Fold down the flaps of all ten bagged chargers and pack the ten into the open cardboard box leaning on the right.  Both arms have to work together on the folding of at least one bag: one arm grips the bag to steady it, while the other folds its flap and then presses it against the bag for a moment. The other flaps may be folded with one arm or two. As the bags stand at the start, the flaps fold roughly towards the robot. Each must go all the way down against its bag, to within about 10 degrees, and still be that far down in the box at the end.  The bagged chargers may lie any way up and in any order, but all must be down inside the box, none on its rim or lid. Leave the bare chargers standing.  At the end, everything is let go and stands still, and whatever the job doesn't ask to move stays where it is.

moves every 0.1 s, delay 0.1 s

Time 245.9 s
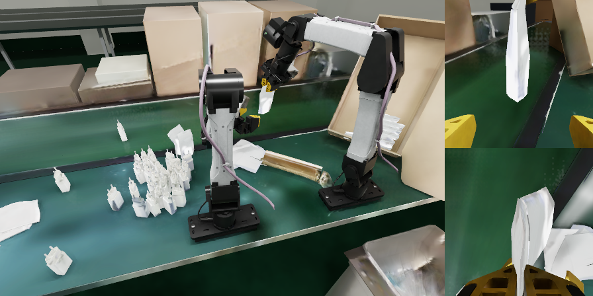C541 R541600449478593529559536428001 L528617441578503562562499422068

L515501518
L511501515499497499500
L510501513
L510501512
L508501510
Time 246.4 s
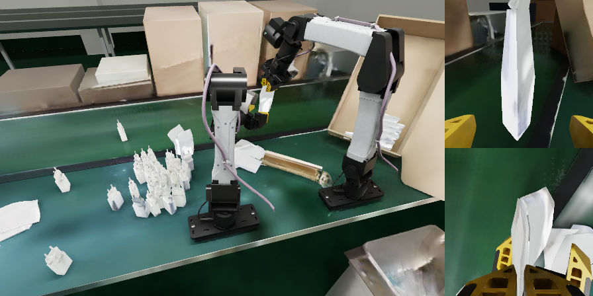C541 R541600449478593529559536428001 L536618447578504562562498422068

L506500509
L505500508
L505500507
L505500506
L505501505
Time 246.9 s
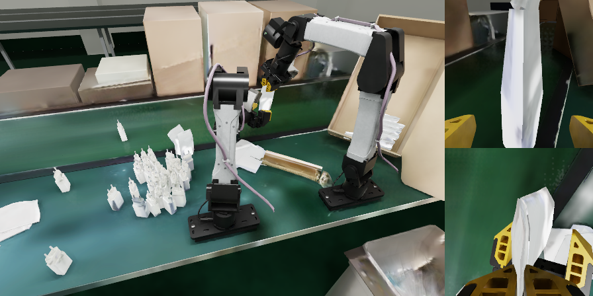C541 R541600449478593529559536428001 L539618450578504563563498422068

L504501505
L502501503
hold
hold
hold
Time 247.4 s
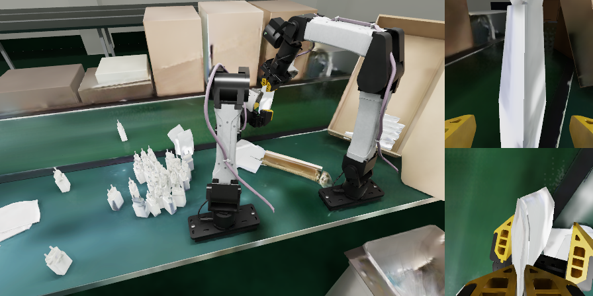C541 R541600449478593529559536428001 L540618451577504563563498423068

L500500501500500500460
L500500500500500500460
L500500500500500500460
L500500500500500500471
L499500500500499500480
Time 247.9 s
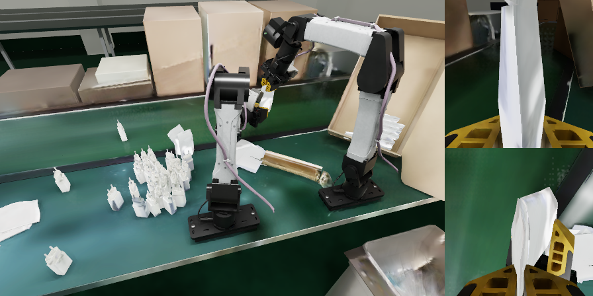C541 R541600449478593530559537428001 L541618451577504563563498423021

L499500500500499500481
L499500500500499500481
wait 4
R500501500499500499522
R499500500499500499522
R500491500500500500514
R501481500
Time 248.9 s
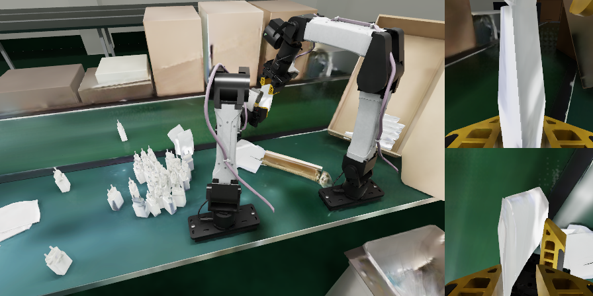C541 R542601448480594527559534427021 L540618452576504565565498424021

R502471498503500502500 L501500498
R501466499505500504500 L501500498
R497469504507500505488 L501500498
R494471508508500506488 L501500498
R493477509508500506484
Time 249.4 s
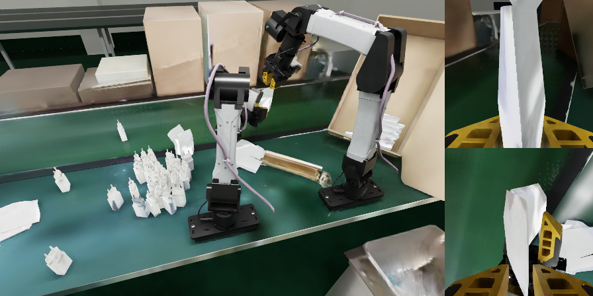C541 R543594447479594528559535427013 L540618452576504565565498424021

R492483510507500506490
R492487510506500505500
R495489506505500504500
R496490504504500503500
R497491503503500502500
